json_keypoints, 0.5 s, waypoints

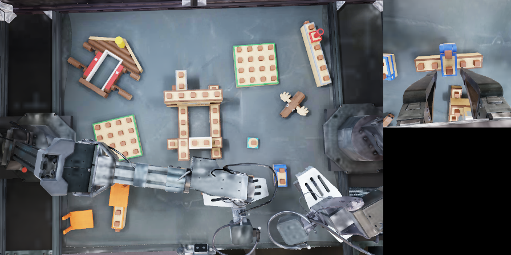R -127 -252 190, -1 0 -100, -87 -50 1, 57. L -129 -83 93, -21 -4 -98, -12 99 -2, 40. Camera -8 15 856, 7 1 -100, -3 -100 -1
{"right": {"points": [-126.7, -251.3, 309.8, -93.9, -232.4, 189.5, -160.9, -271.0, 190.0]}, "left": {"points": [-103.9, -77.7, 210.3, -132.7, -53.3, 92.5, -125.4, -112.6, 93.6]}}

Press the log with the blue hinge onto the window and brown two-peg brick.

{"right": {"points": [-127.0, -251.2, 309.8, -93.6, -232.1, 189.6, -161.4, -271.1, 190.0]}, "left": {"points": [-102.9, -79.0, 197.7, -131.3, -51.6, 80.6, -124.1, -110.2, 80.0]}}
